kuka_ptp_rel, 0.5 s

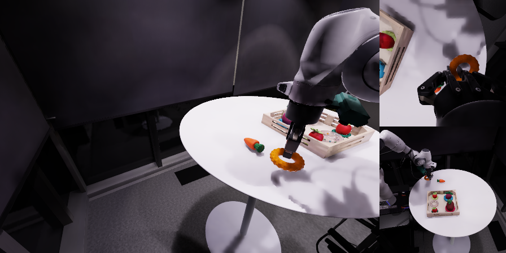R joints 7 2 9 -141 -3 142 -7, 463 133 72, 1 -1 -100, -45 89 -1, 28. Camera 275 565 378, 77 -40 -49, -47 -88 -3

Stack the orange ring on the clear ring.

PTP_REL {A1 -7.22, A2 -7.71, A3 -7.45, A4 0.37, A5 -0.84, A6 -7.86, A7 5.31}
GRIP(0.0)
